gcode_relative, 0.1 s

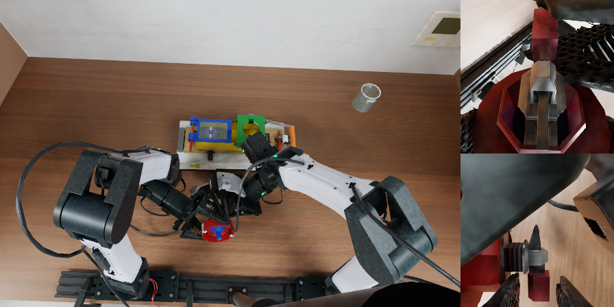R 181 36 96, -34 65 -68, 94 16 -31, 25. L 129 58 114, -46 -85 -26, 34 -44 83, 79. Camera -32 33 836, 45 0 -89, 3 -100 2

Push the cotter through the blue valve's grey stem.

T1 G91 G1 X0.8 Y-0.7 Z0.4
T2 G91 G1 X0.0 Y0.0 Z0.0 A0.0 B0.0 C0.0 S37.6
